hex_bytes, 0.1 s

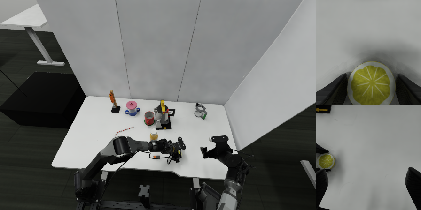R 305 720 300, -10 77 63, 99 1 14, 91. L 161 923 349, 47 87 16, 33 0 -94, 56. Camera 938, 3 77 63, 100 -3 0

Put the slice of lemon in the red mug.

80080080080080080017789E7ED7317EC8587DF94A
